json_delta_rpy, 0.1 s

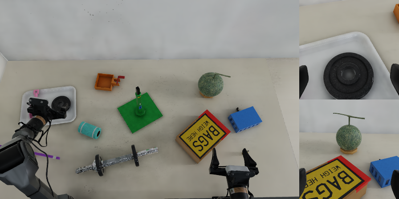R 181 -306 198, 97 -4 -25, -4 -100 1, 105. L 442 418 81, 81 -13 -58, -18 -98 -3, 104. Camera -2 -7 1046, 43 -1 -90, -2 -100 0

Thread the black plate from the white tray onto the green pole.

{"left": {"position": {"x": 0.8, "y": 0.5, "z": -3.0}, "rotation": {"roll": -0.3, "pitch": 0.1, "yaw": -0.2}}}
